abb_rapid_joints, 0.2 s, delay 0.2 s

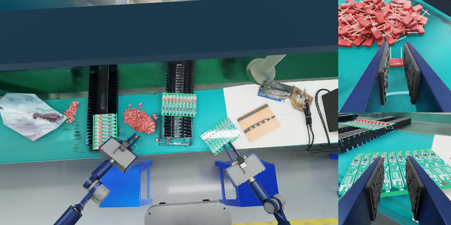R joints -100 71 75 -102 51 13 -37, 524 -190 41, 88 41 -24, 43 -90 1, 22. L joints -109 -56 140 -93 -34 25 -2, 595 242 17, 62 -55 -56, -66 -75 0, 15. Camera 446 88 1162, 22 -1 -97, -6 -100 0
T_ROB_R: MoveAbsJ [-100.4,70.6,75.3,-101.7,51.3,13.1,-37.4], vmax, fine, tool0;
T_ROB_R: g_MoveTo 22.0;
T_ROB_L: MoveAbsJ [-108.7,-56.2,139.9,-92.6,-34.5,24.8,-2.4], vmax, fine, tool0;
T_ROB_L: g_MoveTo 14.7;

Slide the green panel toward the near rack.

T_ROB_R: MoveAbsJ [-93.7,52.7,60.9,-100.5,64.8,3.3,-35.2], vmax, fine, tool0;
T_ROB_R: g_MoveTo 17.4;
T_ROB_L: g_MoveTo 0.0;
